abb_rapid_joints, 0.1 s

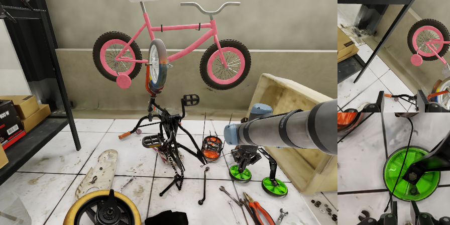R joints -93 -93 -123 -54 94 15, 436 -464 93, 1 7 -100, -30 -95 -7, 21. L joints -69 -66 -75 -74 75 -29, 444 283 736, 84 4 -55, 38 -76 52, 48. Camera -127 -11 705, 88 -15 -45, -17 -99 0
T_ROB_R: MoveAbsJ [-92.7,-92.7,-123.0,-53.7,94.3,14.8], vmax, fine, tool0;
T_ROB_R: g_MoveTo 21.3;
T_ROB_L: MoveAbsJ [-69.2,-65.9,-74.6,-74.2,74.8,-28.7], vmax, fine, tool0;
T_ROB_L: g_MoveTo 48.2;

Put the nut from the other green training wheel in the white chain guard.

T_ROB_R: MoveAbsJ [-96.3,-96.3,-124.3,-48.6,94.7,11.5], vmax, fine, tool0;
T_ROB_R: g_MoveTo 21.5;
